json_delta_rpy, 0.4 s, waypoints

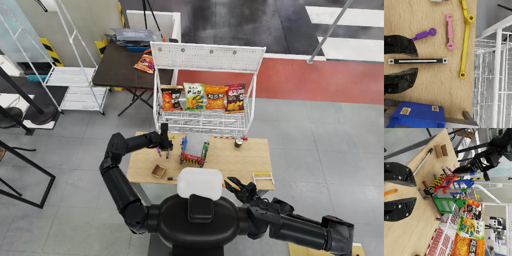R 267 -186 192, 69 58 -43, 64 -77 0, 23. L 519 188 60, 26 0 -97, 2 -100 1, 26. Camera -125 42 1408, 52 -1 -85, 2 -100 3

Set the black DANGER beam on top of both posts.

{"right": {"position": {"x": -0.1, "y": 0.0, "z": -0.1}, "grip": 0.25}, "left": {"position": {"x": 6.5, "y": 3.9, "z": -32.0}, "rotation": {"roll": 0.4, "pitch": -0.2, "yaw": 0.5}}}
